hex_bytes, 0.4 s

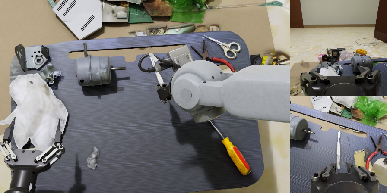R 59 1086 327, -13 95 29, 92 0 39, 26. L -237 1023 233, 6 30 95, 100 -3 -6, 97. Camera 1137, 0 96 27, 100 0 0

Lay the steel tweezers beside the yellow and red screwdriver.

8867C084A7EF7EF824BEA800800800800800800000
